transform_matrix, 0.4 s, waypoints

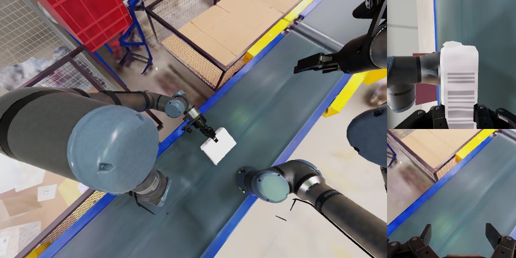R 375 -355 817, 46 2 -89, 3 -100 -1, 87. L 208 -105 460, -64 -66 -41, 28 29 -91, 39. Camera 72 -7 1154, 27 3 -96, 4 -100 -2
right matrix: 0.889 0.027 0.458 0.375 0.022 -1.000 0.017 -0.355 0.458 -0.005 -0.889 0.817; gripper: 0.087
left matrix: -0.719 0.281 -0.636 0.208 0.695 0.293 -0.656 -0.105 0.001 -0.914 -0.406 0.460; gripper: 0.039

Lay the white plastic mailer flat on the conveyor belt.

left matrix: -0.720 0.278 -0.636 0.206 0.694 0.293 -0.658 -0.105 0.003 -0.915 -0.404 0.460; gripper: 0.078
